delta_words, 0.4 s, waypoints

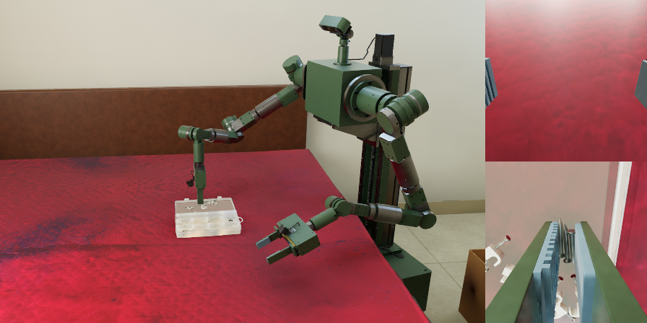R -177 858 1875, 1 100 -9, -14 9 99, 10. L 72 783 1330, -87 38 -31, -33 -1 94, 86. Camera 874, 0 34 94, 100 0 0

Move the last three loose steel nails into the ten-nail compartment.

R right 21 up 83 away 3 close 10 L up 3 near 2 tipaway 0
